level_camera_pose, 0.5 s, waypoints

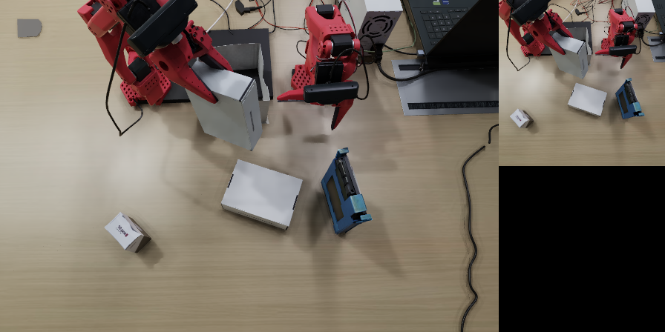R -48 371 254, 57 69 -45, -51 -13 -85, 41. L 148 553 294, 4 91 -42, 100 -6 -3, 116. Camera 605, -1 94 35, 100 1 0
R488593313557569455449487415041 L537638324504591458600494497116

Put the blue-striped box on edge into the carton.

R489592338569570483492484402036 L537639324
